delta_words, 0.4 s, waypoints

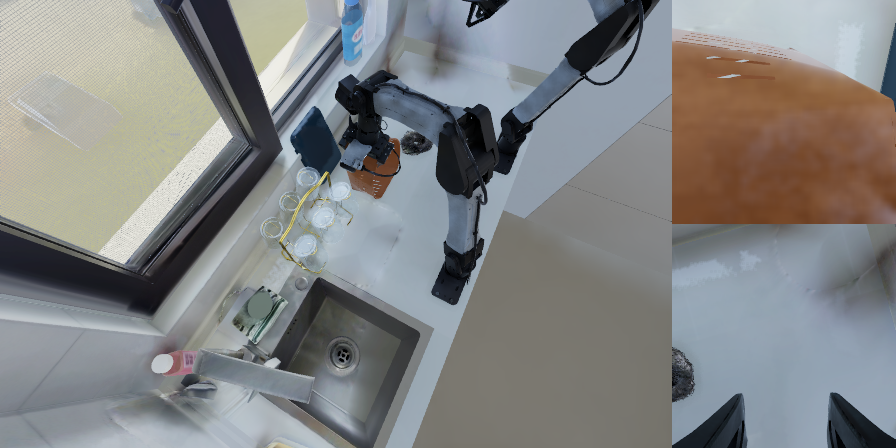R 339 515 840, -31 91 29, 70 1 71, 42. L 28 688 525, -7 100 5, -88 -8 48, 90. Camera 818, -7 91 42, 100 8 0

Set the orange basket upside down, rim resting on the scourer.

R right 0 tipaway 0 close 1 L right 9 up 26 near 8 tipaway 2 tipleft 5 close 7
